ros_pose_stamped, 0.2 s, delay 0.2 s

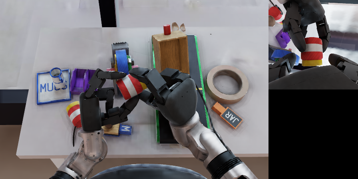R 308 11 174, 54 83 -15, 1 17 99, 64, tips -14 38 129, -17 113 126, -47 34 57. L 298 30 171, 28 -89 37, 63 46 63, 43, tips 28 52 121, 31 104 127, 51 33 44. Camera -14 10 694, 51 1 -86, 3 -100 0
right_pose: {position: {x: 0.3077, y: 0.0113, z: 0.1739}, orientation: {x: 0.184, y: 0.735, z: 0.617, w: 0.212}}
right_gripper: {position: 0.0642}
right_thumb: {thumb_x: -0.0145, thumb_y: 0.0382, thumb_z: 0.1288}
right_index: {index_x: -0.0170, index_y: 0.1132, index_z: 0.1263}
right_middle: {middle_x: -0.0473, middle_y: 0.0344, middle_z: 0.0569}
left_pose: {position: {x: 0.2977, y: 0.0298, z: 0.1710}, orientation: {x: 0.473, y: 0.301, z: -0.213, w: 0.800}}
left_gripper: {position: 0.0428}
left_thumb: {thumb_x: 0.0276, thumb_y: 0.0516, thumb_z: 0.1212}
left_index: {index_x: 0.0309, index_y: 0.1037, index_z: 0.1269}
left_middle: {middle_x: 0.0511, middle_y: 0.0333, middle_z: 0.0444}

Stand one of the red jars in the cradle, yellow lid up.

right_pose: {position: {x: 0.3080, y: 0.0126, z: 0.1731}, orientation: {x: 0.180, y: 0.738, z: 0.614, w: 0.214}}
right_gripper: {position: 0.0589}
right_thumb: {thumb_x: -0.0146, thumb_y: 0.0375, thumb_z: 0.1287}
right_index: {index_x: -0.0170, index_y: 0.1134, index_z: 0.1263}
left_pose: {position: {x: 0.2976, y: 0.0298, z: 0.1709}, orientation: {x: 0.472, y: 0.300, z: -0.213, w: 0.801}}
left_gripper: {position: 0.0000}
left_thumb: {thumb_x: 0.0276, thumb_y: 0.0517, thumb_z: 0.1212}
left_index: {index_x: 0.0310, index_y: 0.1038, index_z: 0.1269}
